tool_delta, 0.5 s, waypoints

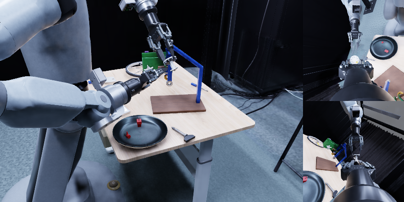R 36 341 801, 68 -5 73, 49 -71 -50, 24. L 56 316 855, 38 69 -61, -50 71 49, 48. Camera 628, 0 49 87, 100 1 0

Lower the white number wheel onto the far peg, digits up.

R500500500500500500501 L452486440502462553487
